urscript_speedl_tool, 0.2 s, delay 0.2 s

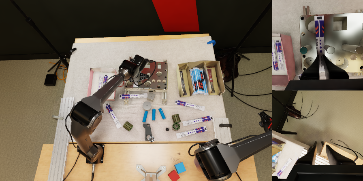R 506 792 126, 29 95 12, 39 0 -92, 28. L -73 873 429, -1 96 26, 100 2 -4, 8. Camera 955, -8 92 38, 100 8 0

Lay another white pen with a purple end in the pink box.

speedl(in_tool([0.000, 0.000, 0.000, 0.00, 0.00, 0.00]), a=5) # right
rq_move(181) # right
speedl(in_tool([0.019, 0.001, -0.058, -0.01, 0.01, 0.00]), a=5) # left
rq_move(255) # left
